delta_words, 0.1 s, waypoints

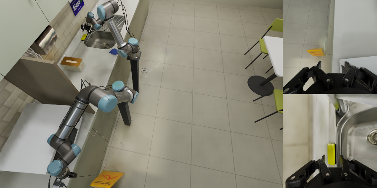R -751 1211 1614, -52 85 10, 83 53 -16, 58. L -542 1176 -36, -18 97 -15, -98 -16 15, 87. Camera 1293, 0 87 49, 100 0 0

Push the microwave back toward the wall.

R right 0 tipaway 0 close 1 L left 9 up 7 away 2 tipleft 1 open 1
